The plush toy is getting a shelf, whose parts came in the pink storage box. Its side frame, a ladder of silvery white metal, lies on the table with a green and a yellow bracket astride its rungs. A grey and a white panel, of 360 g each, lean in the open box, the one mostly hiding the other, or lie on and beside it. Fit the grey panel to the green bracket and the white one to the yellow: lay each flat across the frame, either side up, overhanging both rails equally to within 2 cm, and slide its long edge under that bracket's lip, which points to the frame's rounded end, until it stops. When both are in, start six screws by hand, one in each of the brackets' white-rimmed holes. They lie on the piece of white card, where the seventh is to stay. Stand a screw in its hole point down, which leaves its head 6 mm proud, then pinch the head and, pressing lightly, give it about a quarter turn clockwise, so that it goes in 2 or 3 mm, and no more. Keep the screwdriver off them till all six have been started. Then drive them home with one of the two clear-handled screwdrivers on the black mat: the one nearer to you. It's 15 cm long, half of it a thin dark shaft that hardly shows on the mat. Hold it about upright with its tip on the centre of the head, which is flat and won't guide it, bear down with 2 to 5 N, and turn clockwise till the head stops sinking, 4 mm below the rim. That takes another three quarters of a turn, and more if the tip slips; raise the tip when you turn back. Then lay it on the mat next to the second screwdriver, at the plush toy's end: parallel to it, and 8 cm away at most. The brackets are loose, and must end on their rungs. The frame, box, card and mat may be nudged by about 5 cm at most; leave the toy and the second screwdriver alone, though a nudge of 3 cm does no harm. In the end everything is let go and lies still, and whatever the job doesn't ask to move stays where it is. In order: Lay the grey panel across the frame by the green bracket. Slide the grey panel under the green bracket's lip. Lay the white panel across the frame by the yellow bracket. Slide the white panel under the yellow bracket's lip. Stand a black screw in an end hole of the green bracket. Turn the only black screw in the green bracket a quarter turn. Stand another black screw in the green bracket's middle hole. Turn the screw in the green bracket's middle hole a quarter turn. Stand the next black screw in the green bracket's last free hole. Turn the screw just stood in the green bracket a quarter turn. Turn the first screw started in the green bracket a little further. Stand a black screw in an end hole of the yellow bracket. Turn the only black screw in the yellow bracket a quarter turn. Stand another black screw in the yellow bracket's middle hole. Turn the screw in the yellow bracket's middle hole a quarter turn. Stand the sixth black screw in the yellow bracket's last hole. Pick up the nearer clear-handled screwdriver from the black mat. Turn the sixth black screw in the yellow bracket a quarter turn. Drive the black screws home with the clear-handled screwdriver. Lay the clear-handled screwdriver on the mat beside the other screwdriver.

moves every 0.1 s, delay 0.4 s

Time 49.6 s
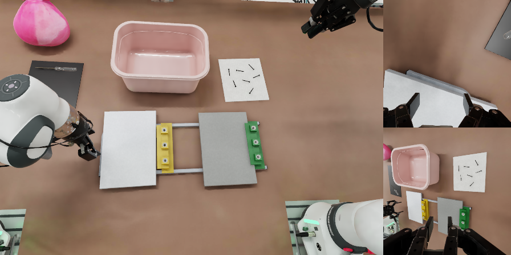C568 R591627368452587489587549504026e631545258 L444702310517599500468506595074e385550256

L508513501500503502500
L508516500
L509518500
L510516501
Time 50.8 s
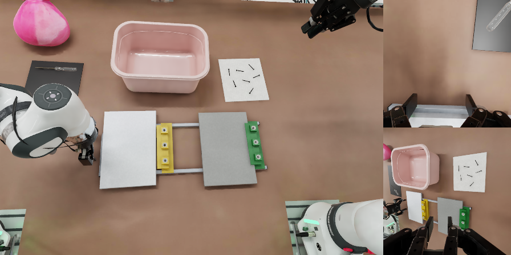C568 R591627368452587489587549504026e631545258 L440715311499600498494502600081e392555268

L521498499
L520497499
L518497499
L517497500e511501493
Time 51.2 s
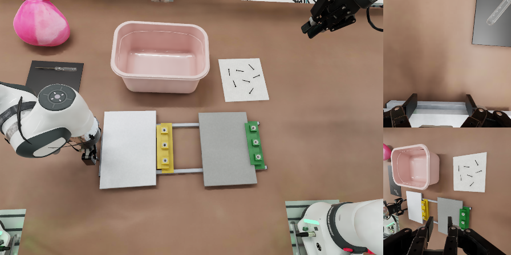C568 R591627368452587489587549504026e631545258 L443715311499600498495502600081e393556269

L516497500e511501492
L517497500
L519496498
L518496498500497498500
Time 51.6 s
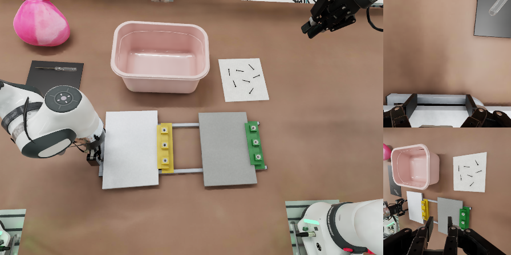C568 R591627368452587489587549504026e631545258 L446715311499600499495501600081e394557269

L516496498500497498500
L513496498500497498500
L513496498500497498500
L513496498500497498500
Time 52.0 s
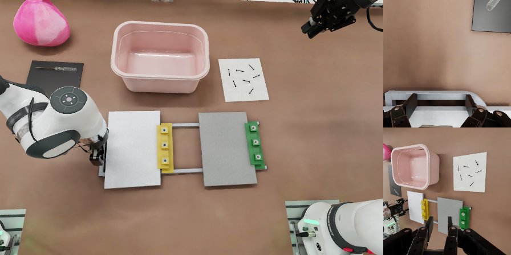C568 R591627368452587489587549504026e631545258 L449715312499600500496500600081e397557268

L513496498500497498500
L506495497500497498500
L497494497
L493486498
L490478498e484486479
L489464498
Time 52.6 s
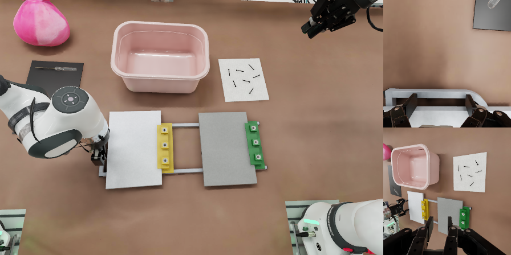C568 R591627368452587489587549504026e631545258 L449715311499600499495501600081e397557268

L489452496
L490457493
L490467491
L488480490
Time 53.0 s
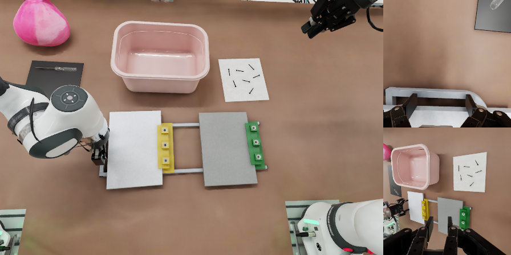C568 R591627368452587489587549504026e631545258 L449715312499600499492501600081e396557267

L488489490
L490493493
L495494497
L499495500
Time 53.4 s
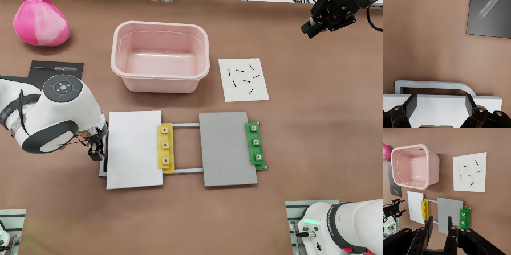C568 R591627368452587489587549504026e631545258 L449705313500600500492500600081e391553261

L502496501
L502499501
hold
hold
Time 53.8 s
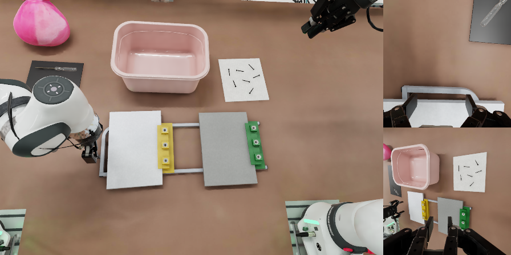C568 R591627368452587489587549504026e631545258 L446704310500600499493501600081e388551259

hold
hold
hold
hold
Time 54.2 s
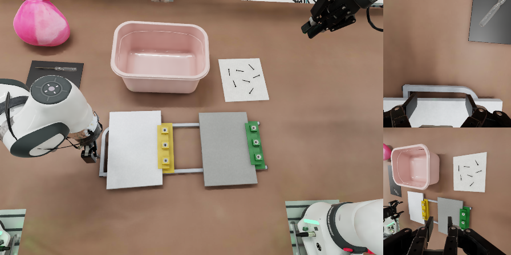C568 R591627368452587489587549504026e631545259 L446703310500600500494500600081e387551258

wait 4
R500510507502497501500 L494490508500501500500
R500519515503494502500 L488479514500502500500
R501543523509481505500 L469480529500510500486
R501563531514469509500 L453483541501518500486
R500576533519459512500 L437487548501526500477
R500579533521455514500 L428492548500531500490
R500557525516467510500 L447494530500523500491
R499552524519465512500 L450490523500523500490
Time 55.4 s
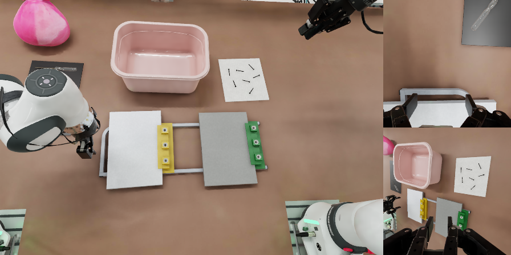C568 R591632371450586487584552518026e630546263 L442701315500600500500500600074e386550258

R499548523523462515500 L451485519500525500490
R500534518519470513500 L464486512500520500491
R502543519521467515500 L456480514501518500492
R502550520524462518500 L450476515501518500492
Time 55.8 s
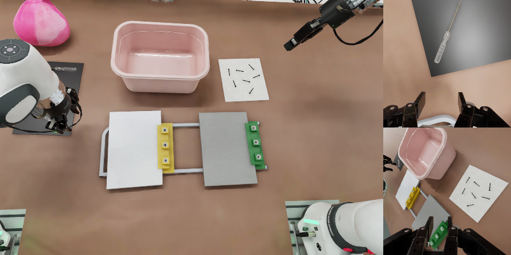C568 R590657379445581479556555562026e628551282 L421699330500600500529500596057e380550259

R500539515519470515500 L460479510501514500492
R499548517520469517500 L457477510501509500492
R498554518523466519500 L456475509501506501493
R498559519524466520500 L457482507501504501488
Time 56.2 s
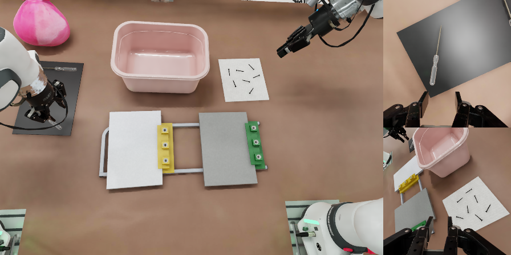C568 R591668383441577476525545586026e628557293 L411697335500600500547500588043e376549259

R498562520523468520500 L459488506501503502500
R498559518517477516500 L471493503501502502500
R498553517512484512500 L482496500501502503500
R497540514507491507500 L490496498501502503500
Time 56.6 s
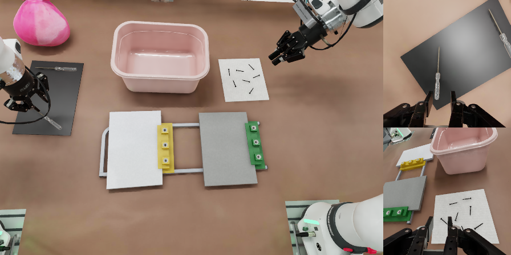C568 R591683387437572472485524596026e629566306 L400692339501600499555500584032e372548256

R497530512504496504500 L492496498501502503500
R497517509503499502500 L493496499501502502500
R498508507 L493496499
R499501506 L493495499
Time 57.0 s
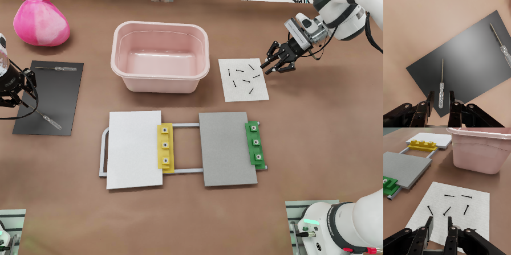C568 R591705391434567467458503591026e632581319 L393691341502600499555500583027e369548255

R499498505 L495496499
R499497504 L497496498
R499498503 L500498498
R500498503 L501499499
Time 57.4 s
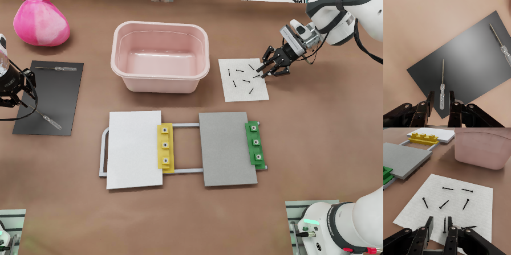C568 R590710392434567466456502590026e632587322 L392691341501600500557500582027e369548254

R500498503
R500498502
hold
R501499498
